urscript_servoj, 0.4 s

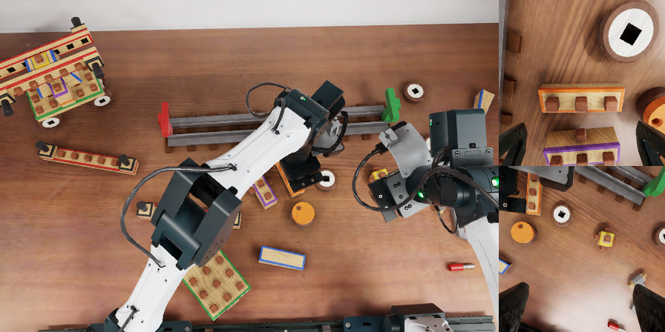R joints 2 67 66 -68 -5 -24, 249 -225 222, 35 11 -93, 44 -89 6, 89. L joints -43 135 114 -68 -1 25, 341 -64 68, 2 -2 -100, -93 -38 -1, 93. Camera 31 29 898, 35 0 -94, -3 -100 -1
servoj([0.0353, 1.1655, 1.1492, -1.1858, -0.0863, -0.4241]) # right
rq_move(14) # right
servoj([-0.7477, 2.3513, 1.9965, -1.1940, -0.0093, 0.4435]) # left
rq_move(4) # left

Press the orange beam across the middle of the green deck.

rq_move(15) # right
servoj([-0.7464, 2.3748, 1.9459, -1.1396, -0.0112, 0.4436]) # left
rq_move(1) # left
